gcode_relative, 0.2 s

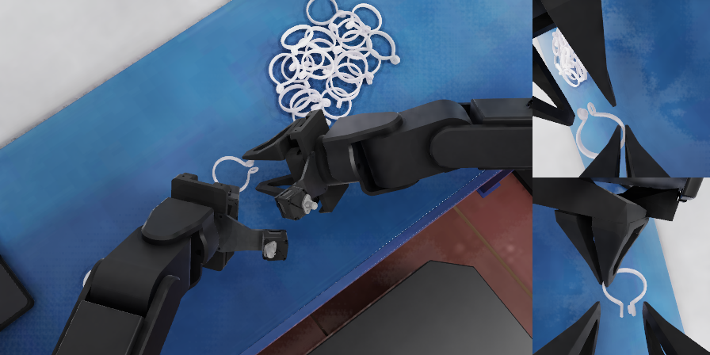R 516 14 78, 52 65 -55, 80 -15 58, 40. L 517 57 60, 26 -64 -73, -57 51 -64, 4. Base. Camera 328 143 885, 21 -15 -97, -59 -80 0

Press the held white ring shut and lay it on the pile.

T1 G91 G1 X0.5 Y1.3 Z-0.9 A0.0 B0.0 C0.0 S37.5
T2 G91 G1 X0.0 Y0.0 Z0.0 A0.0 B0.0 C0.0 S0.0
